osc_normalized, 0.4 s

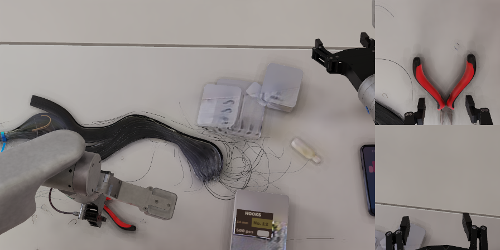R 565 -205 191, 80 16 -59, 18 -98 -2, 71. L 326 201 29, -1 -7 -100, -98 19 0, 57. Camera 170 48 1036, 29 0 -96, 1 -100 0

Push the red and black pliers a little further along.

[0.000, 0.000, 0.000, 0.000, 0.000, 0.000, -1.00, -0.002, -0.003, -0.065, 0.000, 0.000, 0.000, -0.59]
